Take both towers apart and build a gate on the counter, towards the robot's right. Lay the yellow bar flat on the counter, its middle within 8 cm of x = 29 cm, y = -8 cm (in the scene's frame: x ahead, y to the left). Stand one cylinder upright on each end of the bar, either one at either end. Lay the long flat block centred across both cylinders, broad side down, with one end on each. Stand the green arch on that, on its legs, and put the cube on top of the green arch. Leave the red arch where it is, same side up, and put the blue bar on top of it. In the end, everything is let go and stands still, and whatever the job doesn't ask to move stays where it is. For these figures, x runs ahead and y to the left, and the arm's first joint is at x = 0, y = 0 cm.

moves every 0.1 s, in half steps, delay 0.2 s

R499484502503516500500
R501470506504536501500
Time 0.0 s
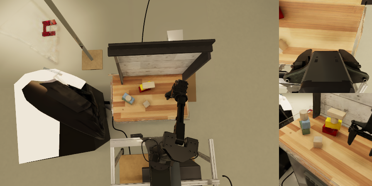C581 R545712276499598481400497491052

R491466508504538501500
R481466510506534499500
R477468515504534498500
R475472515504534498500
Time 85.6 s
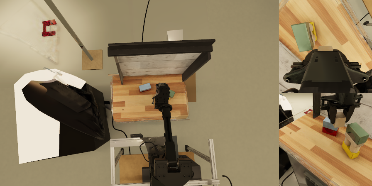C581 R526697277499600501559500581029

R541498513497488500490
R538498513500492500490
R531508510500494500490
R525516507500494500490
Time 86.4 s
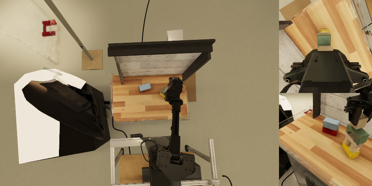C581 R537697282499600501547500588029

R508522494
R508520494
R508512494
R508508496
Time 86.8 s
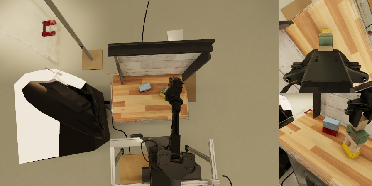C581 R537698282499600501547499588029

R508508496
R507508498
R507508498
R505506497
R503506497
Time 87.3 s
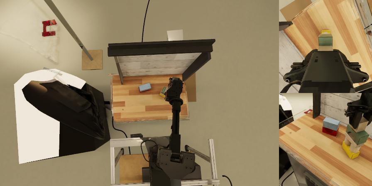C581 R537699282499600501548499588029

R501504498
R503504497
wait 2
R501502498497500500514
R501502498497500500511
R500502500499500502507
R497496503
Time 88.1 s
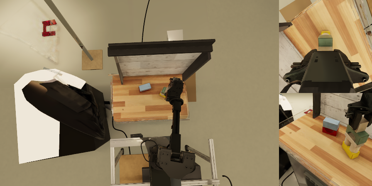C581 R538700282499600499548501587039

R497494503
R497496503
R499478504503500500513
R499458507506500499513
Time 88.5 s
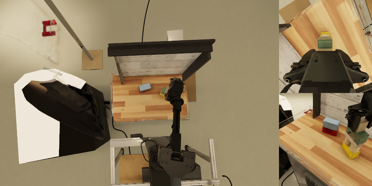C581 R538700281499600499548501588039

R498446506506502499507
R499438504
R489436494
R482438488
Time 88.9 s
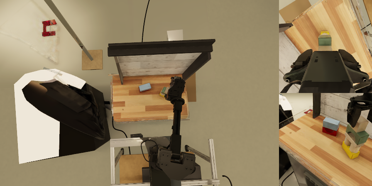C581 R538693282499600499548502588051

R484456485
R487474487503498500500
R487486487
R489488488
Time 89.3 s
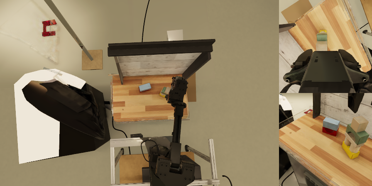C581 R537685279499600500549500587051

R487490487
R489490485497498500500
R487490487
R491494492
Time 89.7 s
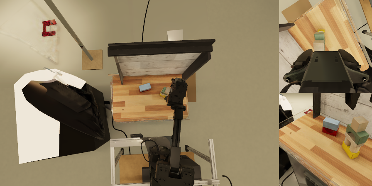C581 R536683277499600500549501587051

R493496496
R494498498
R493498496
R493498496
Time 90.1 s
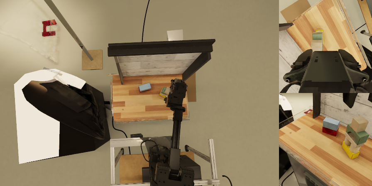C581 R535682276499600500548501588051

R496498499
hold
hold
hold
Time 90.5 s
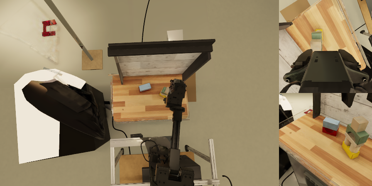C581 R535682276499600500548501588051

hold
hold
hold
hold
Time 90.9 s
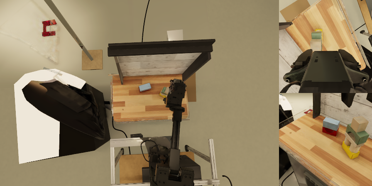C581 R535682276499600500548501588051

hold
hold
hold
hold
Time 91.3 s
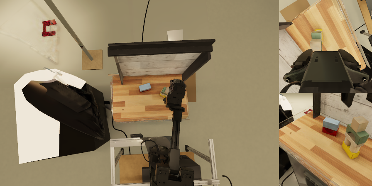C581 R534682276499600500548501588051

hold
hold
hold
hold
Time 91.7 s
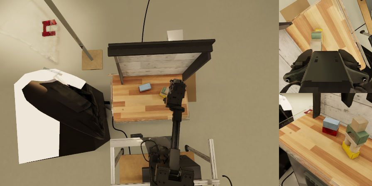C581 R534682276499600500548501588051

done
